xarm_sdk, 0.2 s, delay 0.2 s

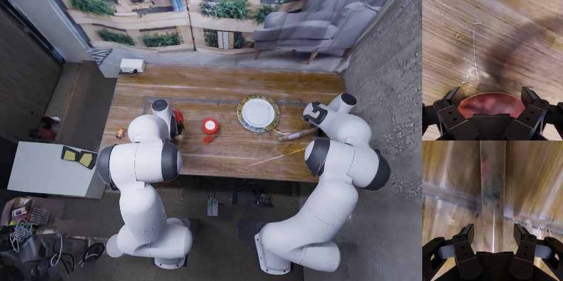R 582 -514 38, -1 0 -100, -95 -30 1, 58. L 527 300 31, 0 0 -100, -42 91 0, 85. Camera 76 54 1163, 35 2 -94, 4 -100 -1
right.set_servo_cartesian([582.4, -513.7, 38.1, 179.6, 0.1, -72.5])
right.set_gripper_position(575)
left.set_servo_cartesian([527.1, 299.8, 31.1, 180.0, 0.1, -155.2])
left.set_gripper_position(850)

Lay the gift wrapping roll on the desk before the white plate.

right.set_servo_cartesian([583.5, -514.1, 29.5, 179.6, 0.1, -72.5])
right.set_gripper_position(177)
left.set_servo_cartesian([527.0, 299.6, 20.6, 180.1, 0.2, -155.2])
